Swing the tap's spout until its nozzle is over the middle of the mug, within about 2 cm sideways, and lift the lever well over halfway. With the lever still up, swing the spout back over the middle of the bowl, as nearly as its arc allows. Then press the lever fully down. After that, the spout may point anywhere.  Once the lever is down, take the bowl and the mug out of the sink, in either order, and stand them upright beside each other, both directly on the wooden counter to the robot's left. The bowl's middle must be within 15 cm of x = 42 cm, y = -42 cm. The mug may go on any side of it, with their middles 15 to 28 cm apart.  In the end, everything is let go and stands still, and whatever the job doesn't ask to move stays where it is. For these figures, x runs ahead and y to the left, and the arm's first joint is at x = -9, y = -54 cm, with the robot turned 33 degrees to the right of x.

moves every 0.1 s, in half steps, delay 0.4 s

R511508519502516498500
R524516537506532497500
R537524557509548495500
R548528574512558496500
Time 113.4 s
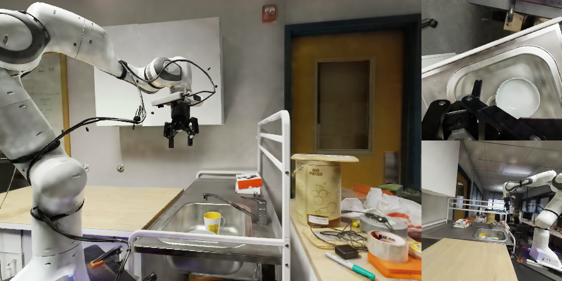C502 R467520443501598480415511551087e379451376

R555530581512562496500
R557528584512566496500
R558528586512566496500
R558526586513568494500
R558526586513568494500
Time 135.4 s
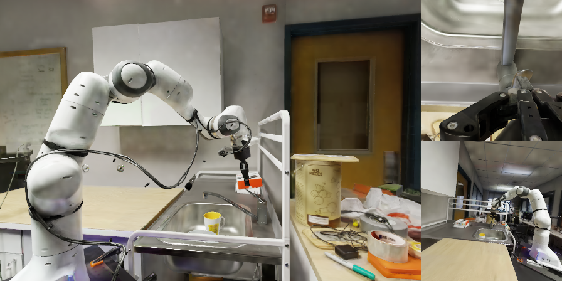C502 R537565479516599499515499599000e429464418

R487554510
R493544509
R497534509
R501526508
R501522508
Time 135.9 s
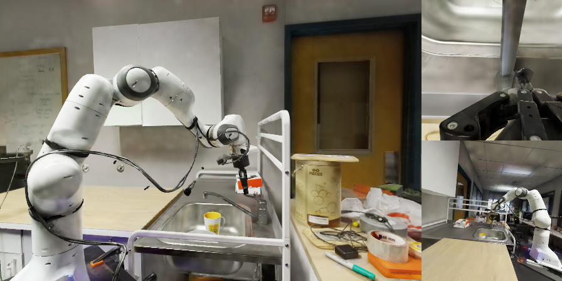C502 R535573481516599498515499599000e431466420

R503520508
R503520508
R503520506
R503518504
R503518504
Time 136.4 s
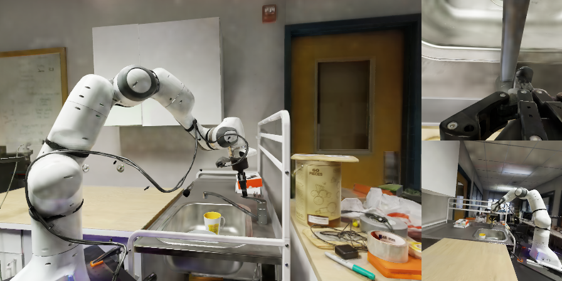C502 R534576481516599498515499599000e431466420

R503518504
R503518504
R503518504
R495498509502510502500
R490478516505516503500
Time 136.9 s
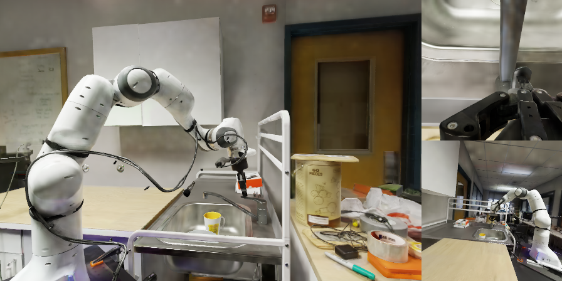C502 R534576481517598497517500599000e431466421

R459468537509530505500
R427458554513540506500
R389464569517548507540
R359476572520552509540
R345488570520554511540
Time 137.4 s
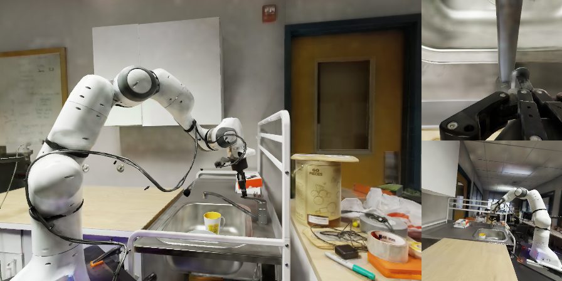C502 R534576482517598497522499598000e430466421

R342496566522554509539
R351510561524556509530
R359524556524558509521
R381554540519546507512
R401578529513532506500
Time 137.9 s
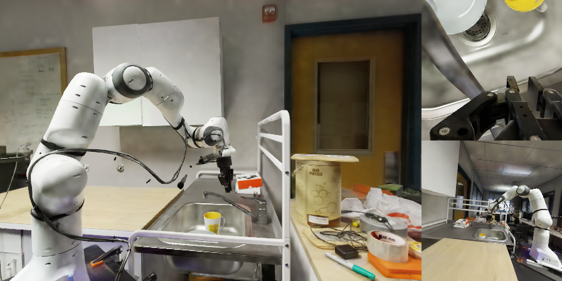C502 R514575498514599502549491586024e423463423

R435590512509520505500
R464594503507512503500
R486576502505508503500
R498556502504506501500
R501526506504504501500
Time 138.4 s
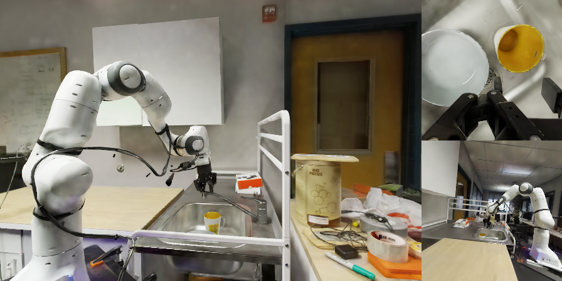C502 R491586508513599509571485568050e417461425

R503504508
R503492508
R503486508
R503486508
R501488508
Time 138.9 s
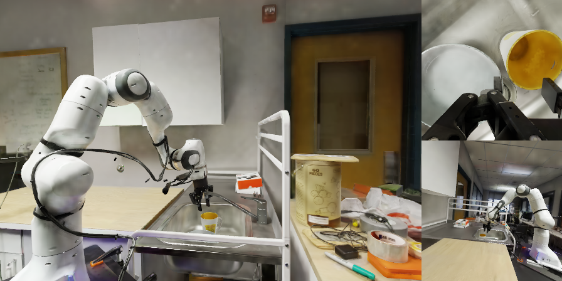C502 R487600507513599509573484566050e419465430

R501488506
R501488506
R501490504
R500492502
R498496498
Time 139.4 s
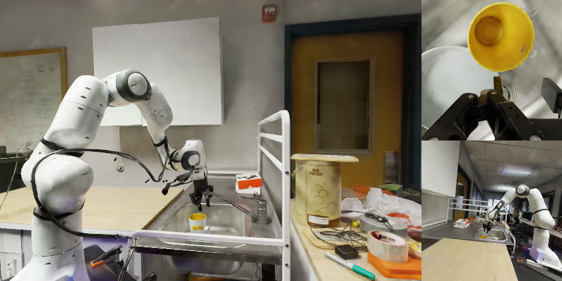C502 R487600508513599510574484565050e419465430

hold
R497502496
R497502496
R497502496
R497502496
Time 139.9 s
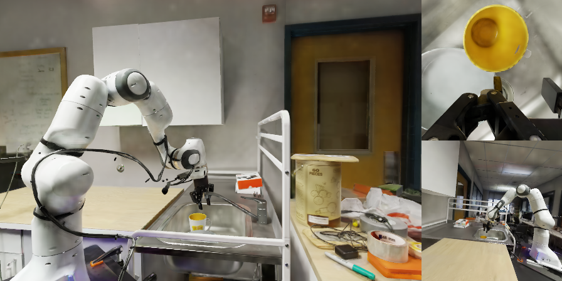C502 R488598509513599511575483564050e419465430

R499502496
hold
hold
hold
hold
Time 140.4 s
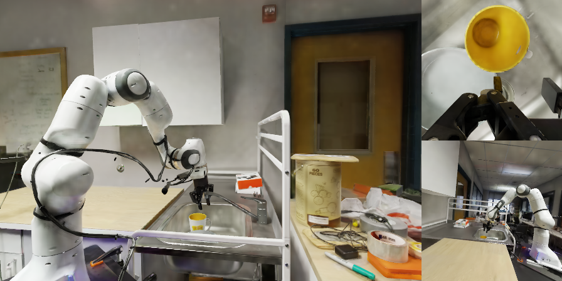C502 R487599508513599511574483565050e419465430

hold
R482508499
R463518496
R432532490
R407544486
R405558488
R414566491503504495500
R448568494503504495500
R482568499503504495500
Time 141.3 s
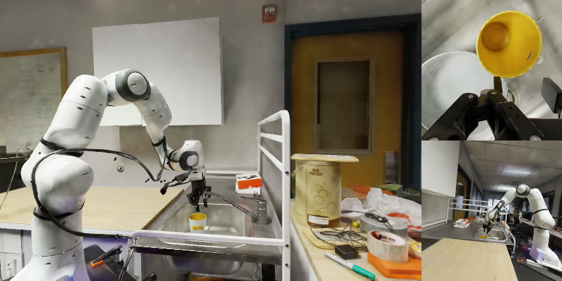C502 R482602507511599509574486566050e419465430

R505560503503506493500
R513552508503506493500
R514540512503506493500
R516530514503504495500
R517522516503504495500
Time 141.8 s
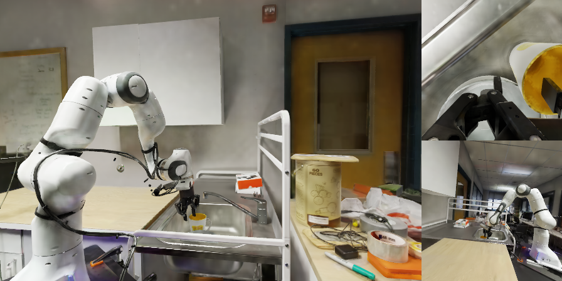C502 R469612506509599509573487567050e416466433

R517518516505504495500
R514516514505504495460
R512514512505504495460
R510512513503504495460
R510512513503504495462
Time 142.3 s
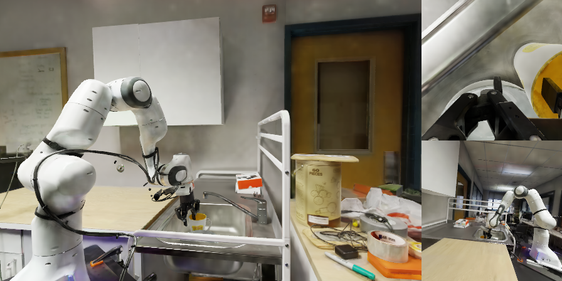C502 R469618505510599509574487567050e418469436

R510512513503504495471
R507512509503504495481
R505512503500502498490
R500512500500500498492
R500512500500500498492
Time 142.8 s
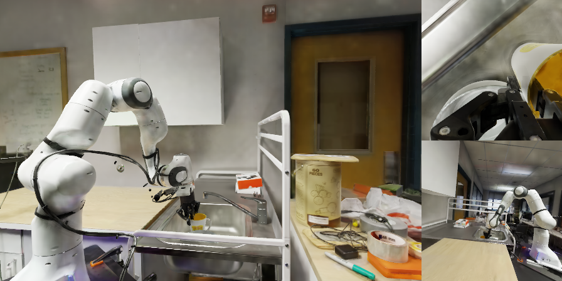C502 R470618506511599510574486566014e419469437

R500512500500500498492
R500512500
R500512500
R500512500
R500512500
R500496500
R500480500
R498444500
R498408500
R495362505
R491324505
R484304515
R479300519
R477324520
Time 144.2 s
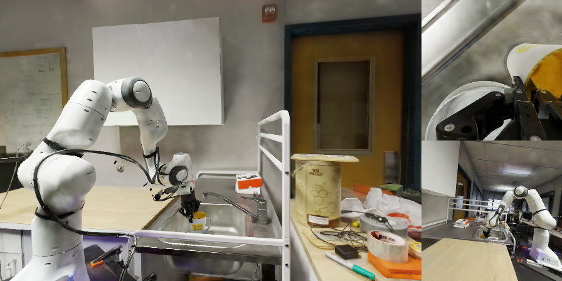C502 R471615508512599511574484565008e417468435

R477350520
R484388513
R489416508
R496446501
R499466494
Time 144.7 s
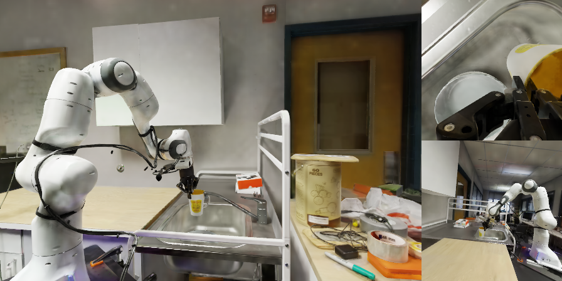C502 R469585514511599512574484565008e409458423

R501474492
R501476492
R501476492
R501476492
R499476494
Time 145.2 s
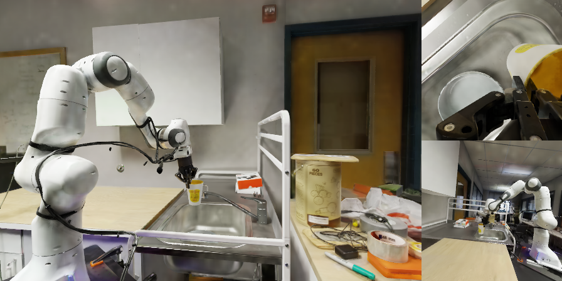C502 R467575516511599512574484565008e406455418

R497480496
R497488496
R498496498
hold
R500506498
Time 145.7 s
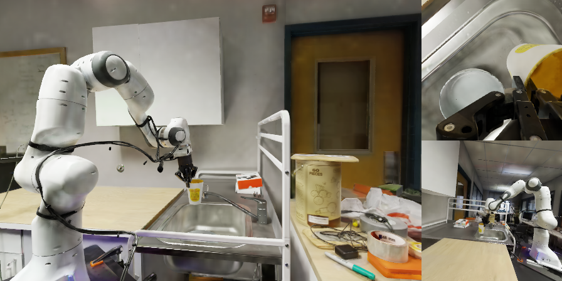C502 R467573515512599511574484565008e405455418

R500506498
R500506498
R500506500
R500506500
R500504502
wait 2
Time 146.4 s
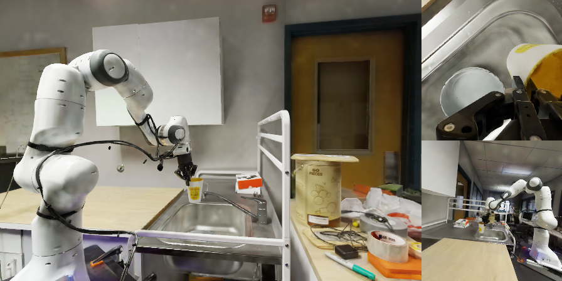C502 R467571515512599511574484565008e405454416

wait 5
R503500504
R503500504
R480498515
R459498526
R422496546
R392492563
R368490577
R355488583
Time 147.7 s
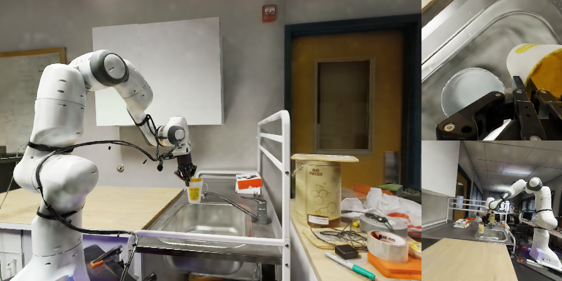C502 R466572516512599511574484565008e404454417

R353488585
R355490583
R359490582494504501492
R363492582494504501492
R378494577494504501492
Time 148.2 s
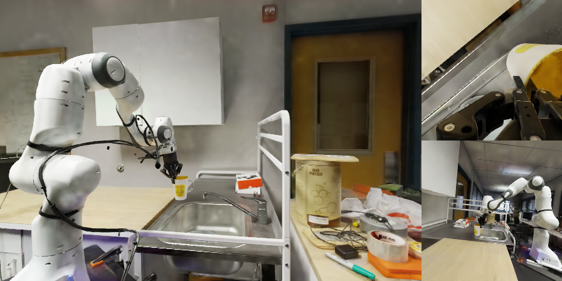C502 R443571528512598513574482565008e400455419

R393496571494502501492
R425516552494502499492
R451534538494502499492
R477544522494504499492
R490548514494504499492
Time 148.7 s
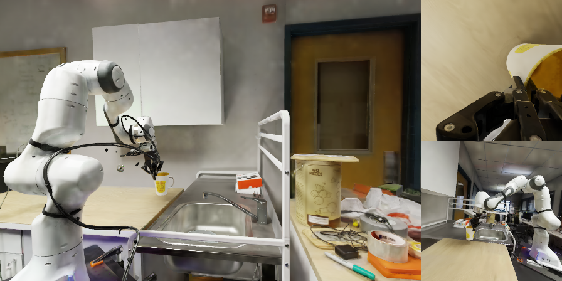C502 R414569544512598513574482565008e396457426

R498540510
R500532510
R501522510
R501516508
R501512508
